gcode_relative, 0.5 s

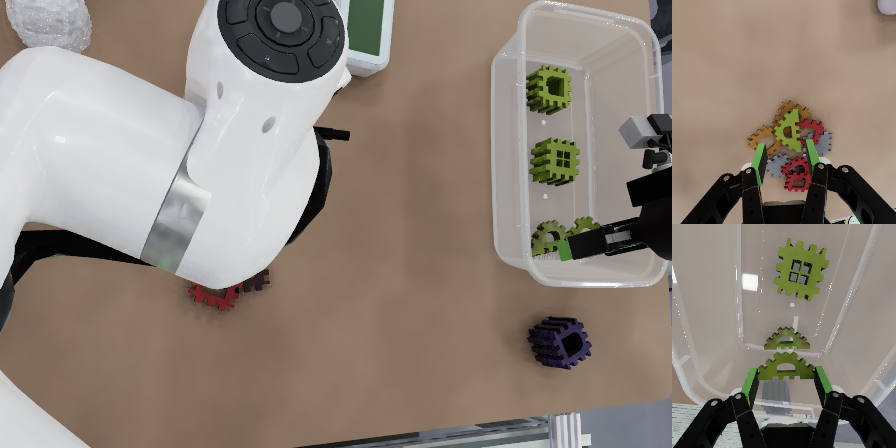R 478 -366 79, -13 0 -99, 15 -99 -2, 73. L 563 83 56, -5 -10 -99, -7 -99 10, 53. Camera 446 214 721, 8 -36 -93, -2 -93 36

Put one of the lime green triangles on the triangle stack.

T1 G91 G1 X2.6 Y-0.4 Z-31.6 A0.0 B0.0 C0.0 S32.3
T2 G91 G1 X-0.9 Y-1.9 Z-21.3 A0.0 B0.0 C0.0 S53.4
